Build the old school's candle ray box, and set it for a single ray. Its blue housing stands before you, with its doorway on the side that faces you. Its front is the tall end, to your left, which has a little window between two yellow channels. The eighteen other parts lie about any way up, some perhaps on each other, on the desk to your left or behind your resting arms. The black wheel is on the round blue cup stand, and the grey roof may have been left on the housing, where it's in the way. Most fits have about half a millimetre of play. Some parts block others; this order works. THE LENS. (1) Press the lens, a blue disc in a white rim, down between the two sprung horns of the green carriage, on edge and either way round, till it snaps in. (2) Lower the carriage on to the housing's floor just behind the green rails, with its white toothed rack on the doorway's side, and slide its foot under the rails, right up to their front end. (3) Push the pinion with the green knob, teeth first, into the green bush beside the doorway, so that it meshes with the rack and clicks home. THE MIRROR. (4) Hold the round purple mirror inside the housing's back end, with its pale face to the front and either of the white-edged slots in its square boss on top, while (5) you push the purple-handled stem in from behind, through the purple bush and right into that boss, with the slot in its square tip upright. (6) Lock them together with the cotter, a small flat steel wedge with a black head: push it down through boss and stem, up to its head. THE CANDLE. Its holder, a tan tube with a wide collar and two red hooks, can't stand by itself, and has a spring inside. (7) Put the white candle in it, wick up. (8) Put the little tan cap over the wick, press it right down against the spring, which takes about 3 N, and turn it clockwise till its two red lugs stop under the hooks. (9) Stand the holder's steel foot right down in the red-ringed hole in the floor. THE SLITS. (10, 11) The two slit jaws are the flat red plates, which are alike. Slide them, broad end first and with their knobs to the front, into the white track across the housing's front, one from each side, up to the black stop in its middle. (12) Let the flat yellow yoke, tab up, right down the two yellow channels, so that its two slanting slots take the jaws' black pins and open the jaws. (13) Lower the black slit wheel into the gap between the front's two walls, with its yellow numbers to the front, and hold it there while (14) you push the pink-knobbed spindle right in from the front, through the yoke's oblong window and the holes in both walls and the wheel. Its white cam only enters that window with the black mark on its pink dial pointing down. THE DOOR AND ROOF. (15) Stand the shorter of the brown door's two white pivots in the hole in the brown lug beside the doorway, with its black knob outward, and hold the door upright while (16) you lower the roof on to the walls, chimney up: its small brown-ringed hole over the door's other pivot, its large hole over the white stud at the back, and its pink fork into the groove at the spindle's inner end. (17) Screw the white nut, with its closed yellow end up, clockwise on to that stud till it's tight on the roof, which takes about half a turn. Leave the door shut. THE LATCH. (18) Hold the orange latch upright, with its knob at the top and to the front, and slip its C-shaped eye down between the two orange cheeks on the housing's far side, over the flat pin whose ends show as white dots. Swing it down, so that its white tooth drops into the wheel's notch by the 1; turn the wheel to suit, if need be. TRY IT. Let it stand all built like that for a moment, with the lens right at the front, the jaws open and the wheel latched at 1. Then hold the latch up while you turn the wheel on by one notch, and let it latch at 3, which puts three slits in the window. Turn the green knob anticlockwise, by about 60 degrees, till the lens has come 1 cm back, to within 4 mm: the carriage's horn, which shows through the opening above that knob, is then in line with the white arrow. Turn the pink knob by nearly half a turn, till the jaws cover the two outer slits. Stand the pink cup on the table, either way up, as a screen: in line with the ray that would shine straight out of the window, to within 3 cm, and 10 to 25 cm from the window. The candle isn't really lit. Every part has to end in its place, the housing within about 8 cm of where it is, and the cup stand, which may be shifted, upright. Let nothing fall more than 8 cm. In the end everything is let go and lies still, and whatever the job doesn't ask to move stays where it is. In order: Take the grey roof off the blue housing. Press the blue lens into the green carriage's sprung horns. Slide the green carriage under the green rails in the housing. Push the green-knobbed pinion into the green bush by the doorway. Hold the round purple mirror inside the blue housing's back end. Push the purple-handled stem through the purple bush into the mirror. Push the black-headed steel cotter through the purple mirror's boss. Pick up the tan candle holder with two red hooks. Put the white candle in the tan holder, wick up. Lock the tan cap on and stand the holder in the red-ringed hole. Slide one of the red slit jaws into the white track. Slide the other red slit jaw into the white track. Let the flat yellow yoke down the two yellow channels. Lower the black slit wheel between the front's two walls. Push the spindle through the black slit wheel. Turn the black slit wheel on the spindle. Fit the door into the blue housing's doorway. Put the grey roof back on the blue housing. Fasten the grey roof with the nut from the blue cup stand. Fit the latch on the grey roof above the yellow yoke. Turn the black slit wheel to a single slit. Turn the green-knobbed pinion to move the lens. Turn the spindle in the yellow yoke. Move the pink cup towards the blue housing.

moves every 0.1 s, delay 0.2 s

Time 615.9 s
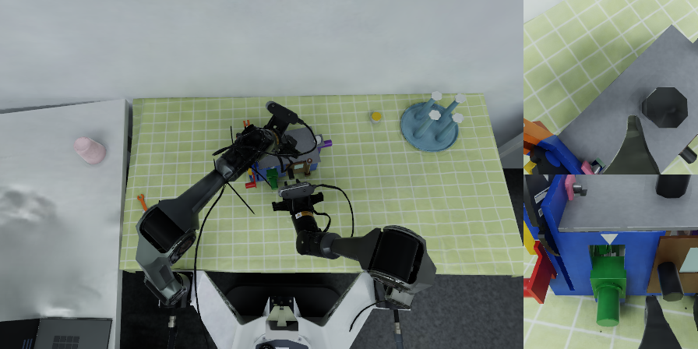C571 R509731323482551584598502520026 L504708347528586542583500445047

R503499500 L501498497
R502499500 L501498498
hold
hold
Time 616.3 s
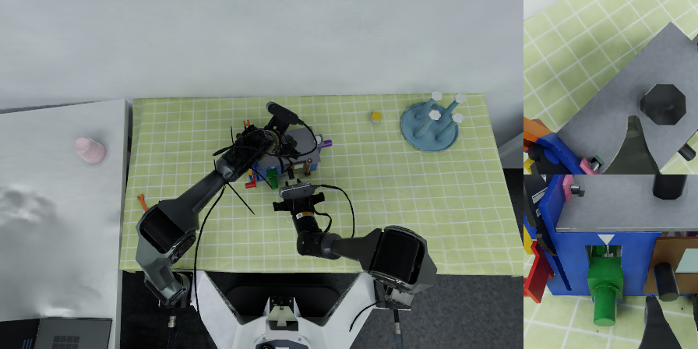C571 R510731323483551584598501520026 L504708346528587541583500444047

hold
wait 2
R514496505501502495500
R527491510503503491500
R526491509503503491500
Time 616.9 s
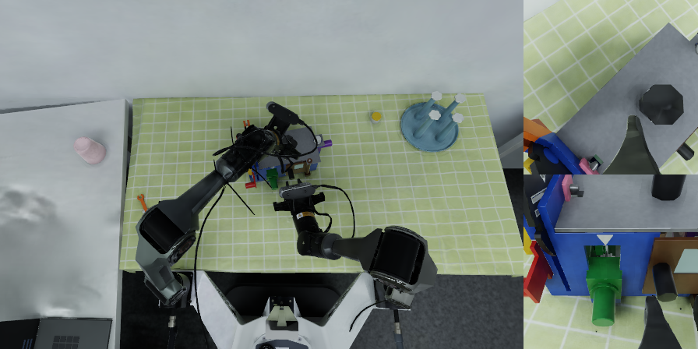C571 R510730323483551585598500520026 L504708346528587541583500444047

R532491511504504490500
R536490511504505488500
R539489512504506487500
R542488511503506486500
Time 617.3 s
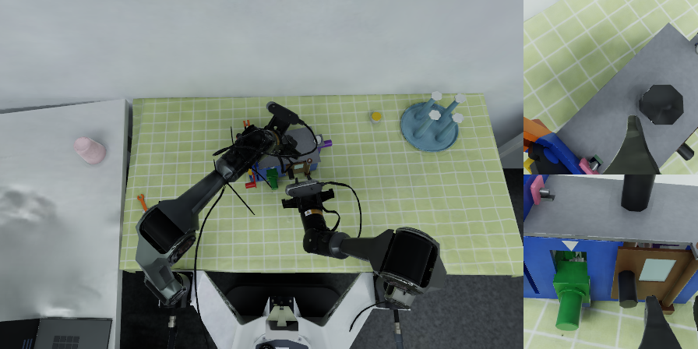C571 R518727325491549587598489517026 L504708346528587541583500444047

R543489509502506485500
R542490508502506485500
R543491506501506485506
R545491504500506485506
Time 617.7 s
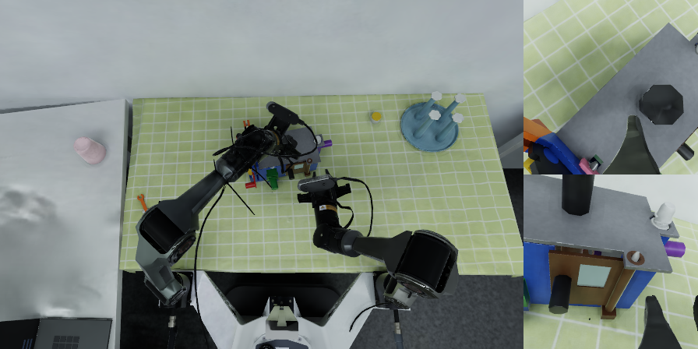C571 R532723328503547588596473511026 L504708346528587541583500444047

R543491503499506486500
R543492501498506485500
R544493500497506485500
R542494499497506485500
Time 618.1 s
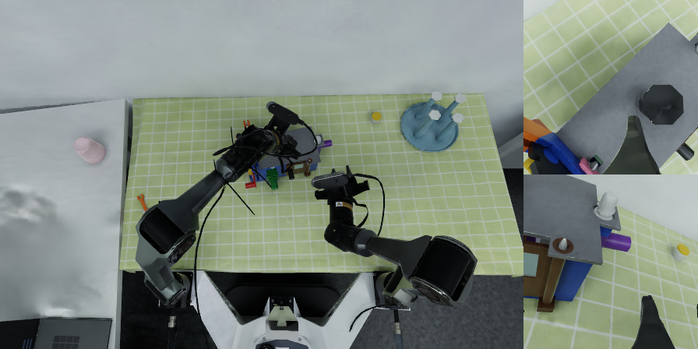C571 R545720329516545588590457505032 L504708346528587541583500444047

R543495497495506486506
R544495495494506485506
R540497494493505487500
R540497495491503488500
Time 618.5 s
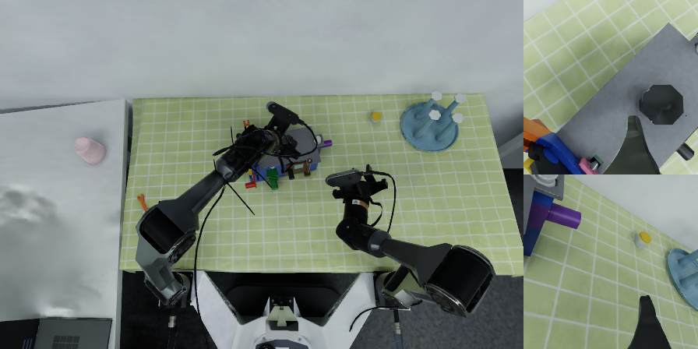C571 R559717328529545585582443502036 L504708346528587541583500444047

R541497495488502488500
R529499497490501492500
R508496510492494500506
R491491523495489509506
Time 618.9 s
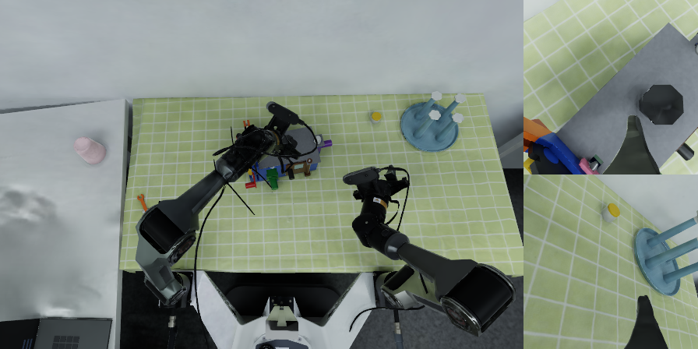C571 R574715326540547579573431505037 L504708346528587541583500444047

R476485532498486513505
R467481535502485514500
R469483530503488513500
R472485532503489513500
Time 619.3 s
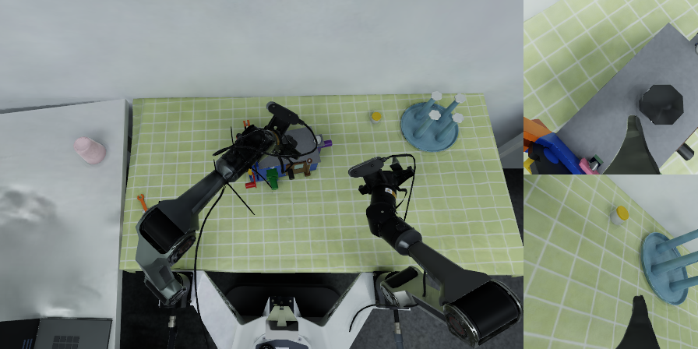C571 R573713332529554579576436516044 L504708346528587541583500444047

R473486536502489513500
R474486537502488513500
R477490540501489513506
R482495543499489513506
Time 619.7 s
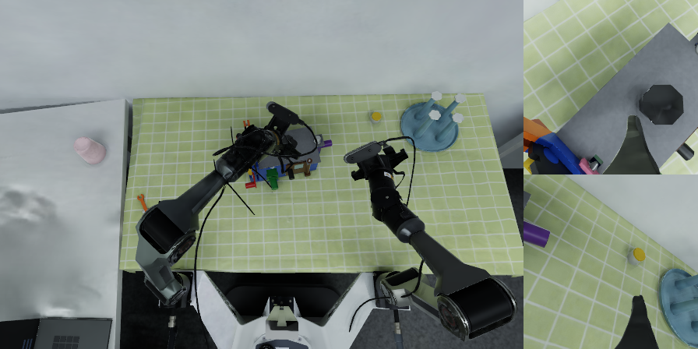C571 R565708342513554583581446523044 L504708346528587541583500444047

R485498544499490512500
R492505543497492512500
R499511542493494511500
R502511528496495508500
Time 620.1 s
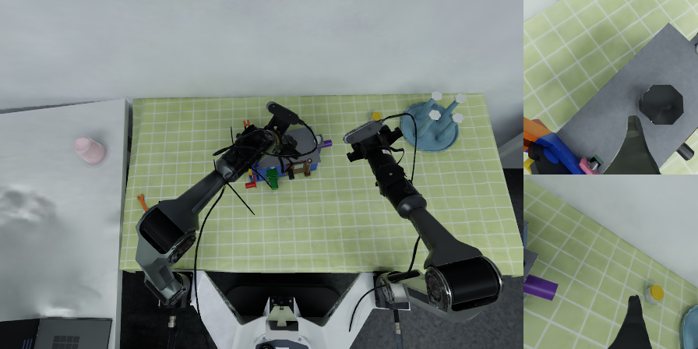C571 R560706355497555583585457532049 L504708346528587541583500444047

R503512525497495508500
R507517526497495509500
R512521532497496510500
R514522531496497511500
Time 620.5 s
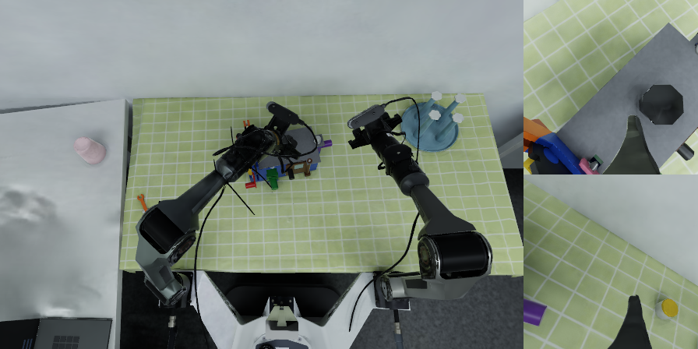C571 R562711365489560579586466538049 L504708346528587541583500444047

R516524527495497510500
R518526524494498510500
R518527521494498510500
R520529518494499510500
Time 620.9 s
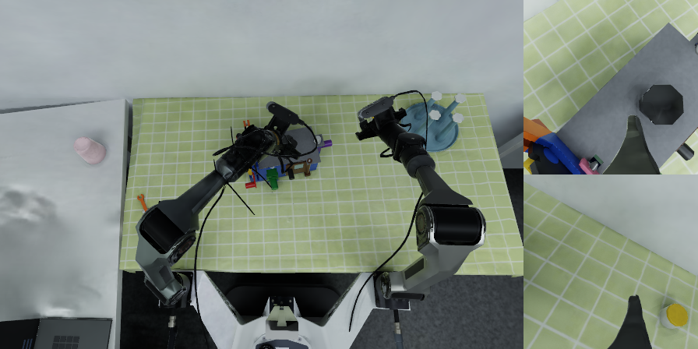C571 R568720373482563575588476540049 L504708346528587541583500444047

R520529515494499509500
R518526512494499509500
R513519509496499507500
R510515506497499507500
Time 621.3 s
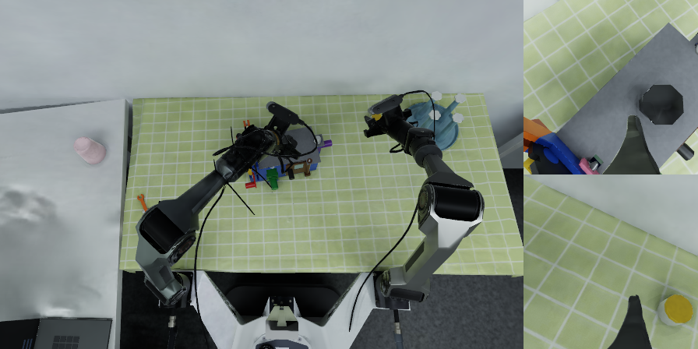C571 R575731378477567571590487541049 L504708346528587541583500444047

R509512505497499506500
R508511505498499506500
R507509504498500505500
R506507504498500505500
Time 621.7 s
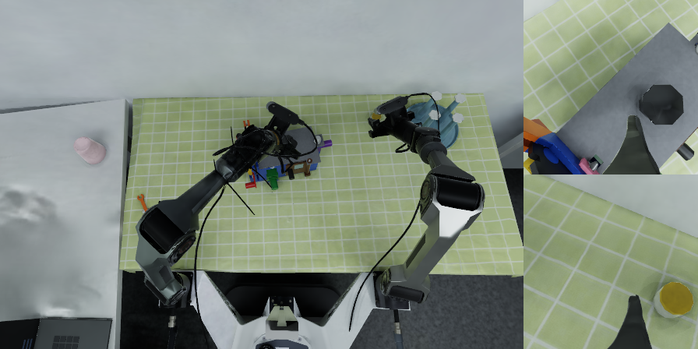C571 R579737379474569568591493542049 L504708346528587541583500444047

R505505504499500505500
R505505504499499504500
R505506503499499504500
R505506503499499504500
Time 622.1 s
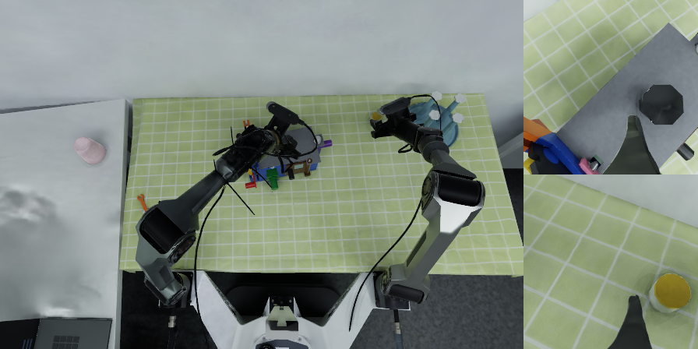C571 R581740380473570566591496541049 L504708346528587541583500444047

R503503503499499504500
R501500502500499503500
R500499502500499503500
R500498502
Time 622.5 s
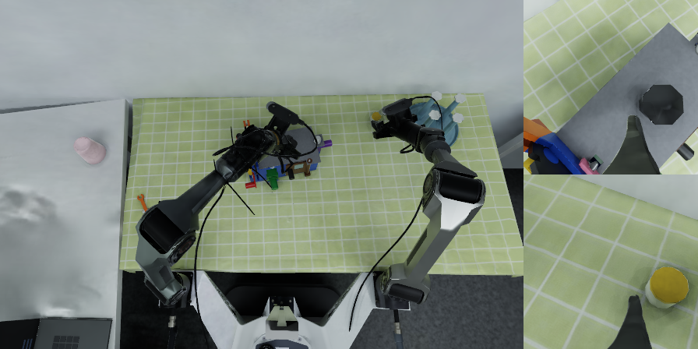C571 R583742380472570565591498541049 L504708346528587541583500444047

R500498502500500503500
R500498502
R500499502
hold
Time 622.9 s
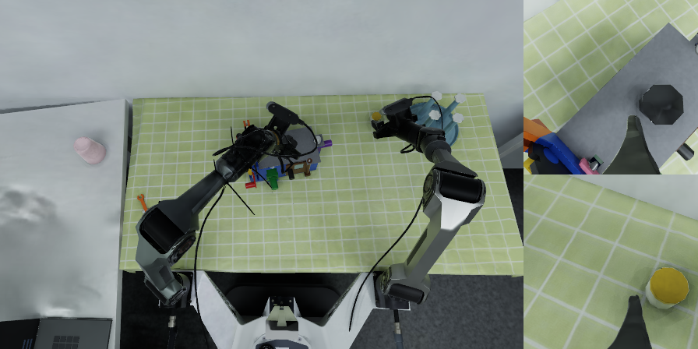C571 R583742380471570565591499542049 L504708346528587541583500444047

hold
hold
hold
R497503504501502500500
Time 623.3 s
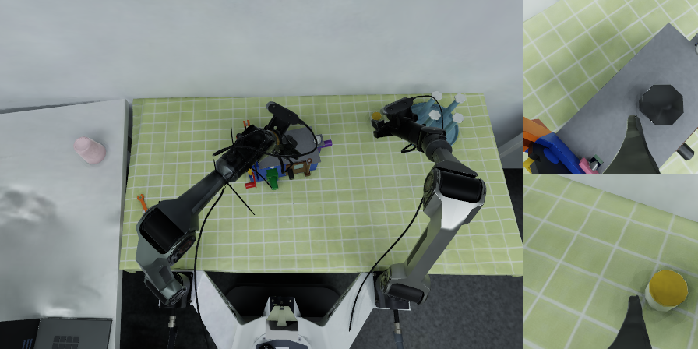C571 R583742380470570565591501542049 L504708346528587541583500444047

R495506507501505499500
R494506508501506499500
R495507507501504499500
R495507506
R496508506
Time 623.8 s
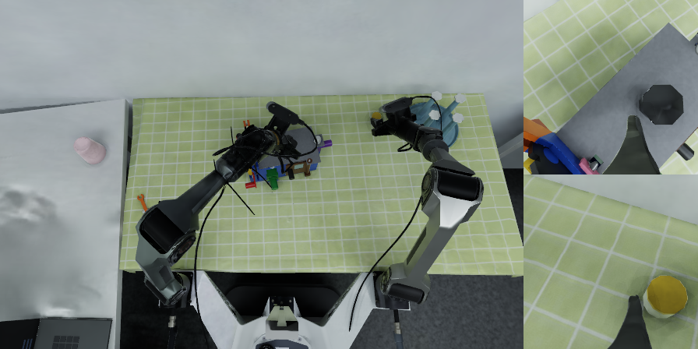C571 R582743382472569567593501537049 L504708346528587541583500444047

R497506506
R497504506
R496504507
R496503505
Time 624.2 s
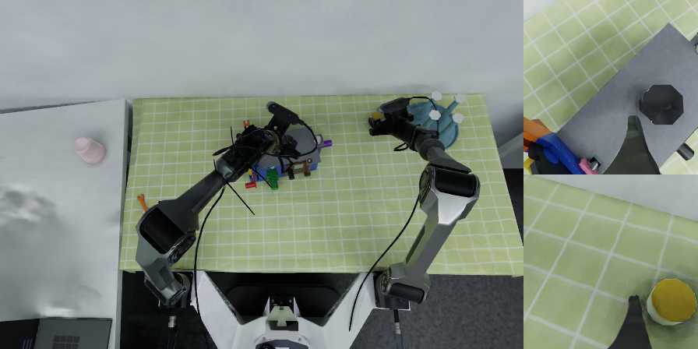C571 R582746384473569567593501536049 L504708346528587541583500444047

R497501503
R498500502
R498500502
R498500501
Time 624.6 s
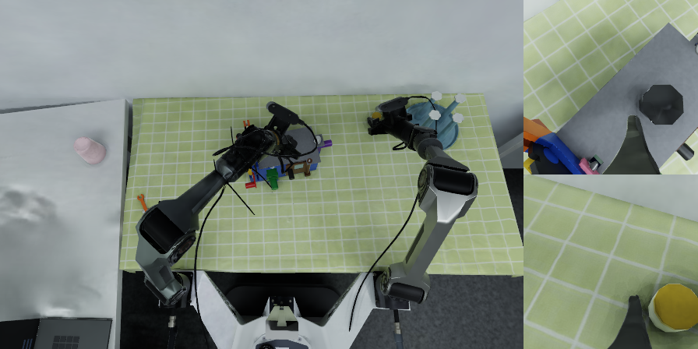C571 R581746385473569567593501536049 L504708346528587541583500444047

R498500501
hold
hold
hold
hold
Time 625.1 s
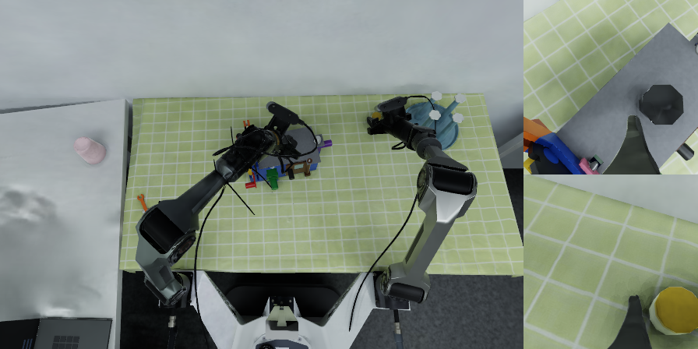C571 R581746385474569567593500536049 L504708346528587541583500444047

hold
R499500500
R498500500
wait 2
R499500500500500500467
R500500500500500500467
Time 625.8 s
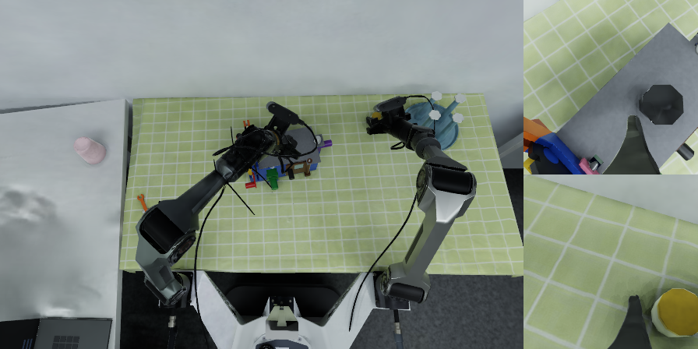C571 R580746385474569568593500536049 L504708346528587541583500444047

R500500500500500500481
R500500500500500500488
R500500500500500500488
R500500500500500500488
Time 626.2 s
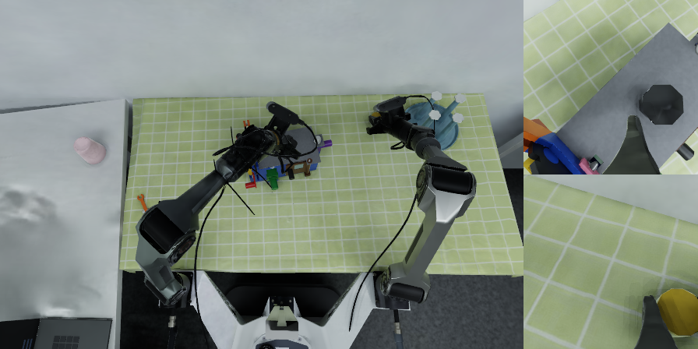C571 R580746385474569568593500536029 L504708346528587541583500444047

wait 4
R500492500 L488494507500497499500
R500484499 L476487514500493498500
R500484500 L476487514500493498500
R498474500501499500490 L484492510500495498500
R495465500501498500490 L493497504
R487459496501493500490
R478458491501489500490
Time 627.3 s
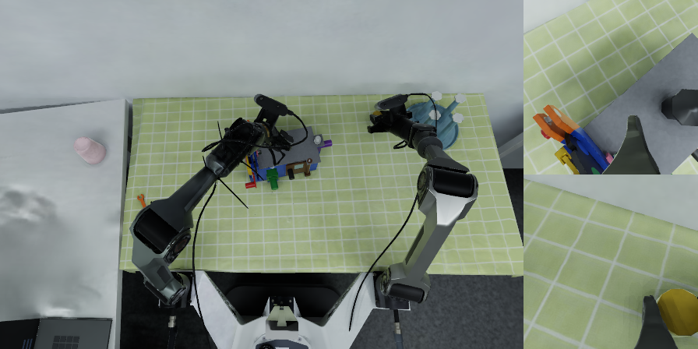C571 R580742385474570567593500536029 L498704350527586543587498450047

R475464488501487501490
R470470484501484500490
R467473481501482500490
R471479483500484500490
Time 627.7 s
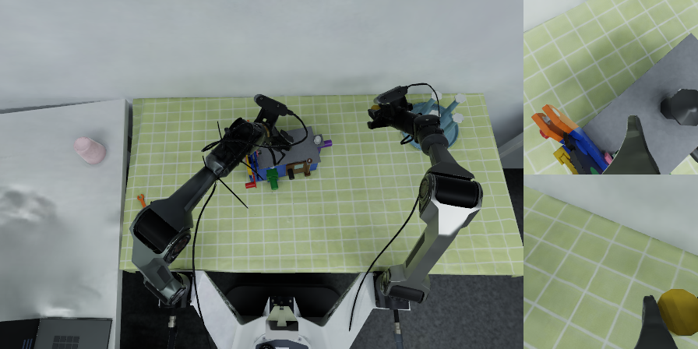C571 R575730383467569565589499546029 L498704350527586543587498450047

R470480481500484500490
R468479480500483499490
R472480483501485499490
R471479482501483500490
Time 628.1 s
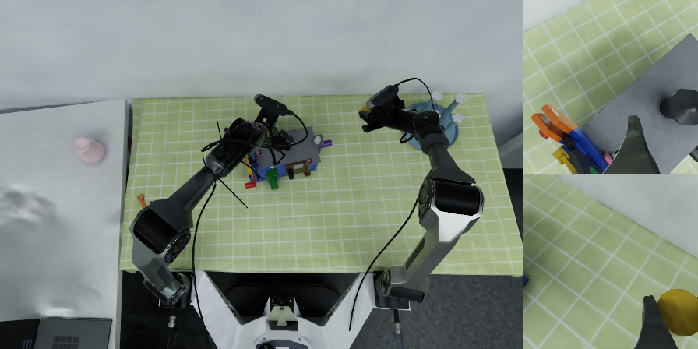C571 R565724378456569558579499561029 L498704350527586543586497450047

R469477480501482500490
R473479482501484499490
R471478481501483499490
R469478480501482499490
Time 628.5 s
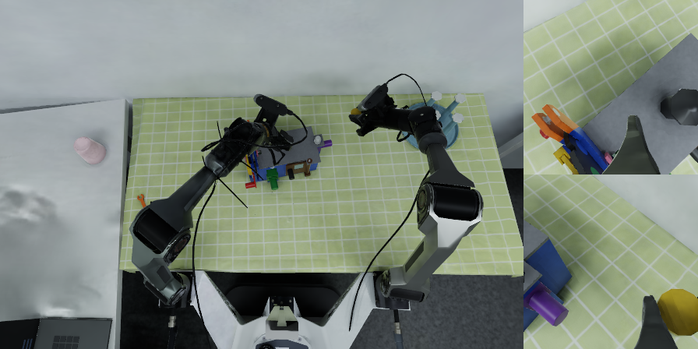C571 R555718372446568549567499574029 L498704350527586543587497450047

R473480482501484499490
R472479481501484499490
R471478480501483499490
R474480482501484499490
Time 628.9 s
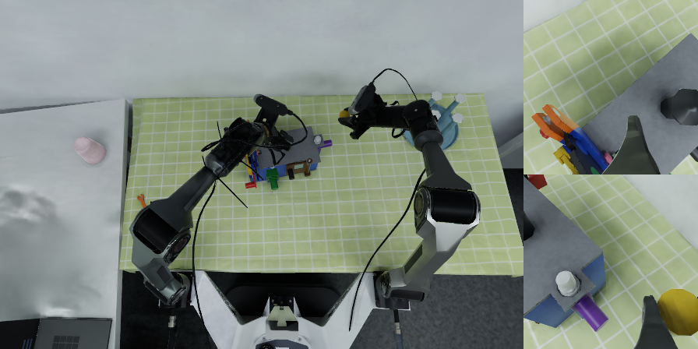C571 R545712367438568539552498585029 L498704350527586543587497450047

R472481479500483499490
R472482477500482499490
R477486480500485499490
R481496481499487499490
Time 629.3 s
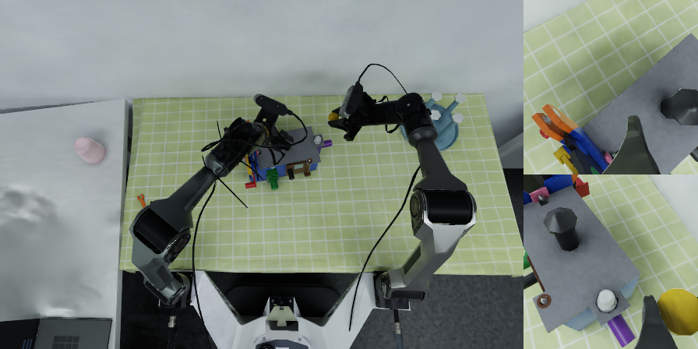C571 R536707362433568528536497593029 L498704350527586543587497450047

R486504482499489499490
R488507484499490499490
R492511487498492500490
R496515489497495500490
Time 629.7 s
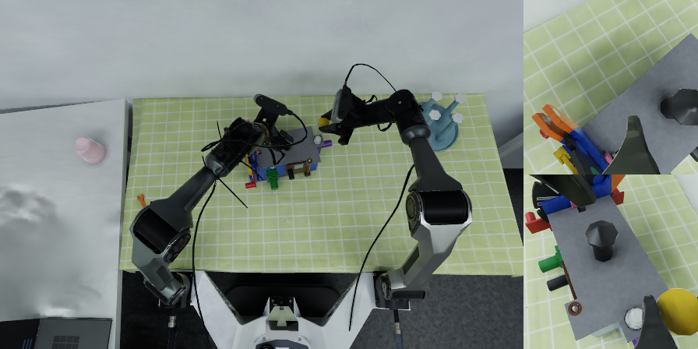C571 R529705357430568519523497597029 L498704350527586543587497450047

R498516492497497500490
R499514493497498500490
R499513496
R499512498
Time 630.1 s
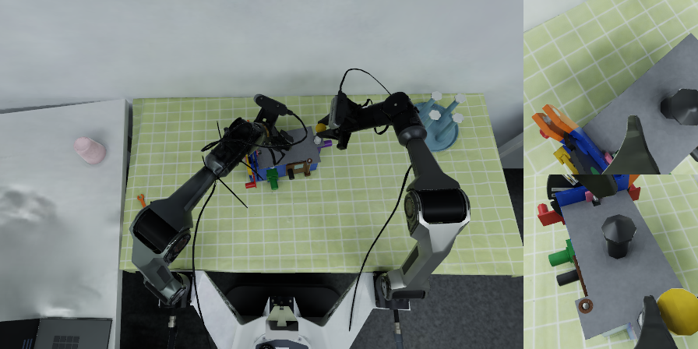C571 R528708354429569514517498599029 L498704350527586543587497450047

R499513499
R499511499
R499508499
R499506499
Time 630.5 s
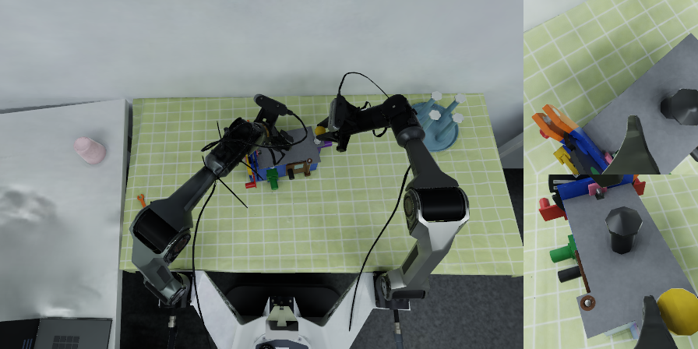C571 R528711353429569513516498599029 L498704350527586543587497450047

R499505498
R499504498
R500504499
R500503499
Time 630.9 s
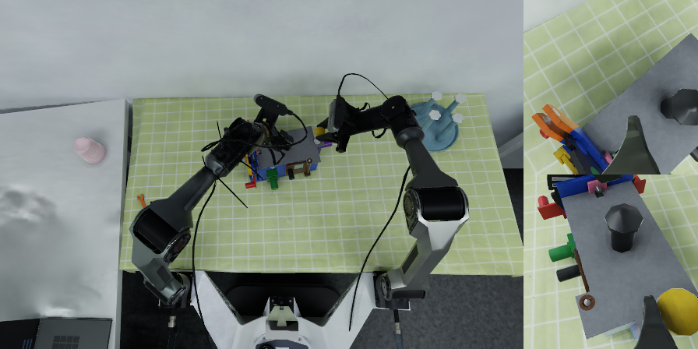C571 R528712353429569513516498599029 L498704350527586543587497450047

R500502499
hold
hold
hold
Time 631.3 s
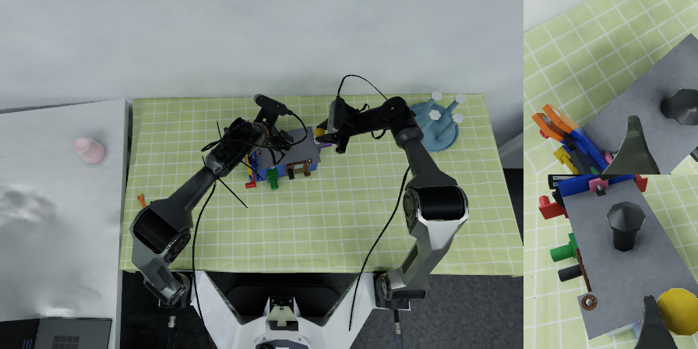C571 R528712353429569512516499599029 L498704350527586543587497450047

hold
R500502499
R499503498499499500490
R500504499
R500503500
R500503500
